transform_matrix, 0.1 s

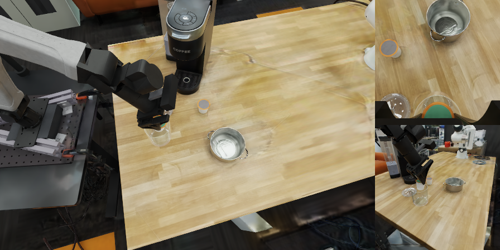R 465 -67 130, 53 -7 -85, -14 -99 -1, 48. Camera 542 -358 664, 3 45 -89, 100 -7 -1
matrix: 0.838 -0.138 0.527 0.465 -0.120 -0.990 -0.068 -0.067 0.532 -0.006 -0.847 0.130; gripper: 0.048

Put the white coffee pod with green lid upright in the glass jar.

matrix: 0.858 -0.136 0.496 0.461 -0.121 -0.991 -0.063 -0.066 0.500 -0.006 -0.866 0.097; gripper: 0.041
